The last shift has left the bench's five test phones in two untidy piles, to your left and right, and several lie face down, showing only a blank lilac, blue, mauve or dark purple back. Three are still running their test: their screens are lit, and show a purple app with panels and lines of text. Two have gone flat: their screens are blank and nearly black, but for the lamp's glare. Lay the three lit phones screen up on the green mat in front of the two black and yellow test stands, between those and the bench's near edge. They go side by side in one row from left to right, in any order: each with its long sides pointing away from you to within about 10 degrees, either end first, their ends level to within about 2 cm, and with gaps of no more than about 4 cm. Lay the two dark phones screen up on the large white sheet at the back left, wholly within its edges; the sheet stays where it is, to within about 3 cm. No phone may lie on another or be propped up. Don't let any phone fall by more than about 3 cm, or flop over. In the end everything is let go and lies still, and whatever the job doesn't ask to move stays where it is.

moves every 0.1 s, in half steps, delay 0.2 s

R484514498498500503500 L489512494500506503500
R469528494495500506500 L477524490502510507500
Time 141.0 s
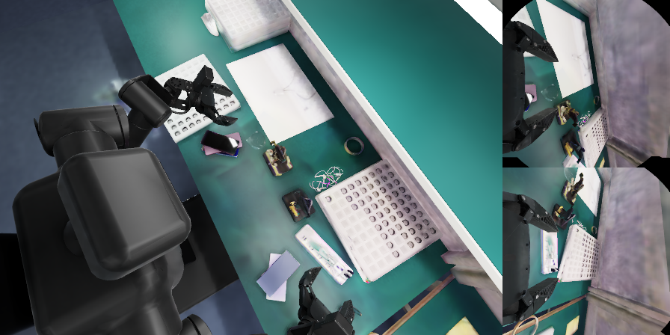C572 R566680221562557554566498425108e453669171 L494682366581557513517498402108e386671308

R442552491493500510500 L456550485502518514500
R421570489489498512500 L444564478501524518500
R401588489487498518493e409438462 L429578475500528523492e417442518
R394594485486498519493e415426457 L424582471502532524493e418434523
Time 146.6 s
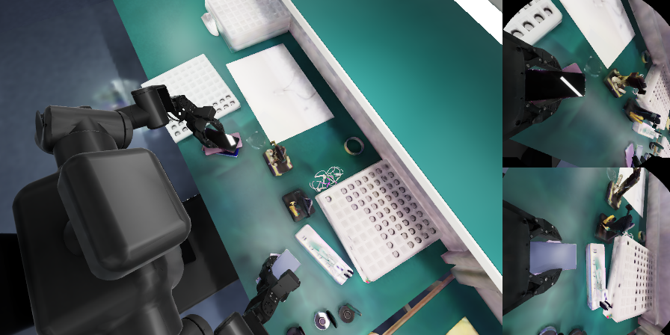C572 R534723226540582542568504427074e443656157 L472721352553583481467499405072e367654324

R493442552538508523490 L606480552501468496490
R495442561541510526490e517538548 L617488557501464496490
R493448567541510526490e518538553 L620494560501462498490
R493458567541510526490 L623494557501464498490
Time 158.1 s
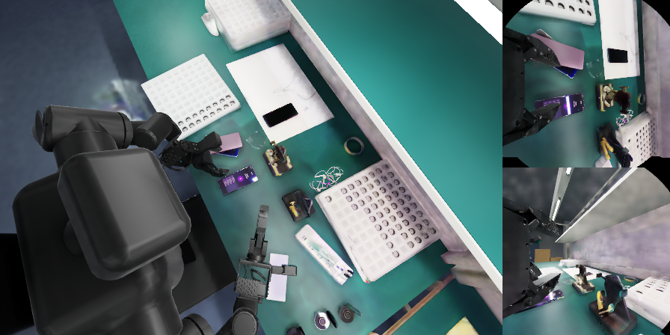C572 R515685279518500598501600500092e451658156 L478718330555582516532498405093e364650326

L465522571502508501500
L475520554
L490510523
L500502507
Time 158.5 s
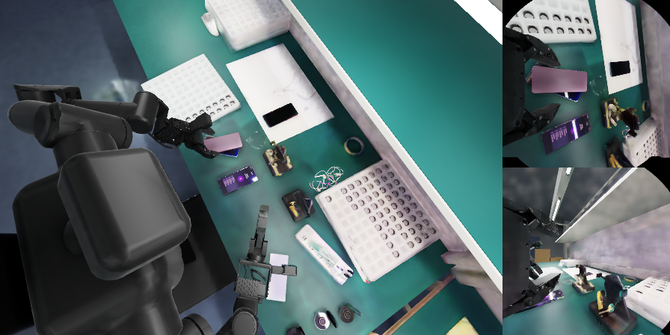C572 R515685279518500598501600500092e451658156 L469722348555582514526499403094e358637333

L507496498
L507496498
L507496498
L507496498
L504498498
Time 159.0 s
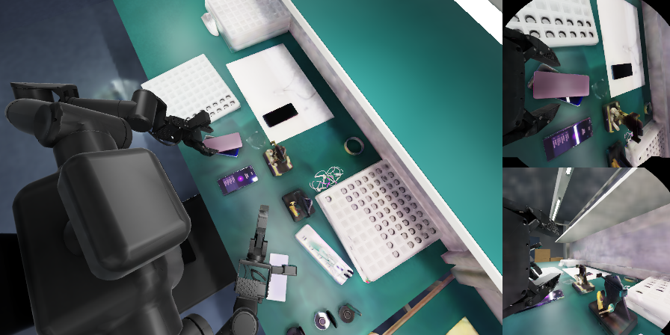C572 R515685279518500598501600500092e451658156 L468723350555583515526500404094e357635334

hold
hold
hold
hold
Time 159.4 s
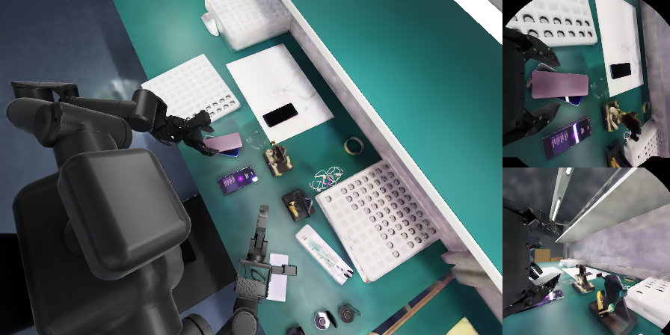C572 R515685279518500598501600500092e451658156 L468722350555582514526500403094e358635334

L507506500
L513514502
L520520507
L523526510
L517524508
L509522504
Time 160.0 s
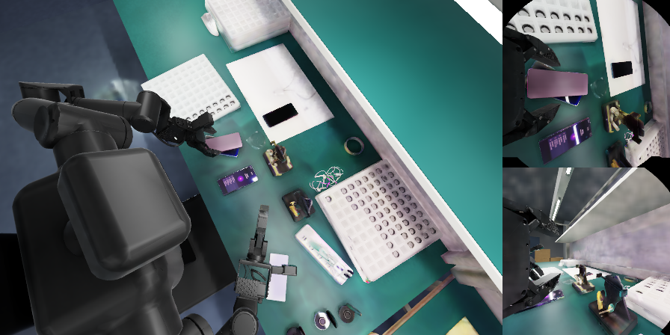C572 R515685279518500598501600500092e451658156 L471726350555582514526499403094e360638336

L503518502
L502512501
L502506501500502500485
L503502502500502500485
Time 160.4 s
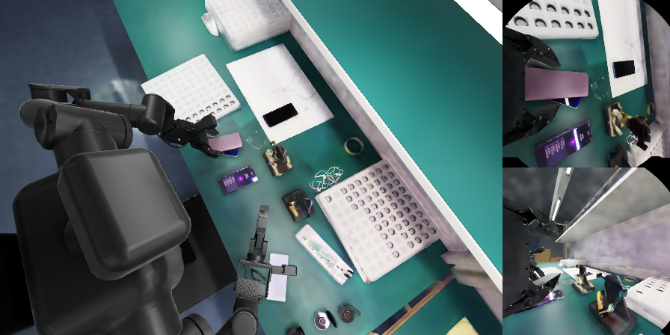C572 R515685279518500598501600500092e451658156 L472730351555582514526499403094e362640336

L502498504501500498478
L500498503500500500485
L500498500500500500482
L500498500500500500485
